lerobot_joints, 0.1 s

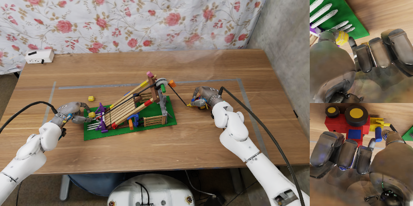R joints -54 -41 -20 -107 -36 -30 20, 607 -230 59, 22 31 -92, -89 45 -6, 17, tips -42 -151 237, -39 -175 237, -19 -148 138, 2 -149 134, 22 -157 126. L joints 57 58 24 -102 18 14 -6, 564 276 32, 12 -33 -94, 93 38 -1, 24, tips -71 152 225, -71 186 226, -35 155 127, -17 158 124, 2 165 116. Camera 33 -8 896, 56 -3 -83, -6 -100 0
{"right_j1.pos": -53.7, "right_j2.pos": -40.7, "right_j3.pos": -20.2, "right_j4.pos": -107.3, "right_j5.pos": -35.8, "right_j6.pos": -30.1, "right_j7.pos": 20.1, "right_grip.pos": 18, "right_thumb_x.pos": -41.8, "right_thumb_y.pos": -151.2, "right_thumb_z.pos": 237.4, "right_index_x.pos": -39.2, "right_index_y.pos": -174.8, "right_index_z.pos": 237.4, "right_middle_x.pos": -18.6, "right_middle_y.pos": -147.5, "right_middle_z.pos": 138.3, "right_ring_x.pos": 2.3, "right_ring_y.pos": -149.2, "right_ring_z.pos": 133.8, "right_little_x.pos": 22.3, "right_little_y.pos": -156.5, "right_little_z.pos": 126.1, "left_j1.pos": 56.7, "left_j2.pos": 58.5, "left_j3.pos": 24.4, "left_j4.pos": -101.9, "left_j5.pos": 18.0, "left_j6.pos": 14.1, "left_j7.pos": -5.6, "left_grip.pos": 25, "left_thumb_x.pos": -70.6, "left_thumb_y.pos": 152.4, "left_thumb_z.pos": 224.9, "left_index_x.pos": -71.1, "left_index_y.pos": 186.4, "left_index_z.pos": 226.0, "left_middle_x.pos": -35.1, "left_middle_y.pos": 155.0, "left_middle_z.pos": 127.3, "left_ring_x.pos": -16.7, "left_ring_y.pos": 158.2, "left_ring_z.pos": 123.7, "left_little_x.pos": 1.6, "left_little_y.pos": 164.7, "left_little_z.pos": 116.3}

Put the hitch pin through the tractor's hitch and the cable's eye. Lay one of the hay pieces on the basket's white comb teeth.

{"right_j1.pos": -53.6, "right_j2.pos": -41.0, "right_j3.pos": -20.0, "right_j4.pos": -108.3, "right_j5.pos": -35.9, "right_j6.pos": -30.8, "right_j7.pos": 20.9, "right_grip.pos": 21, "right_thumb_x.pos": -41.7, "right_thumb_y.pos": -151.4, "right_thumb_z.pos": 237.3, "right_index_x.pos": -39.2, "right_index_y.pos": -174.8, "right_index_z.pos": 237.4, "right_middle_x.pos": -18.6, "right_middle_y.pos": -147.4, "right_middle_z.pos": 138.3, "right_ring_x.pos": 2.2, "right_ring_y.pos": -149.3, "right_ring_z.pos": 133.6, "right_little_x.pos": 22.3, "right_little_y.pos": -156.7, "right_little_z.pos": 125.9, "left_j1.pos": 56.3, "left_j2.pos": 57.7, "left_j3.pos": 25.0, "left_j4.pos": -100.3, "left_j5.pos": 18.1, "left_j6.pos": 12.9, "left_j7.pos": -5.0, "left_grip.pos": 0, "left_thumb_x.pos": -70.5, "left_thumb_y.pos": 152.4, "left_thumb_z.pos": 224.9, "left_index_x.pos": -71.0, "left_index_y.pos": 186.4, "left_index_z.pos": 226.0, "left_middle_x.pos": -35.1, "left_middle_y.pos": 155.0, "left_middle_z.pos": 127.3, "left_ring_x.pos": -16.7, "left_ring_y.pos": 158.2, "left_ring_z.pos": 123.7, "left_little_x.pos": 1.6, "left_little_y.pos": 164.7, "left_little_z.pos": 116.3}
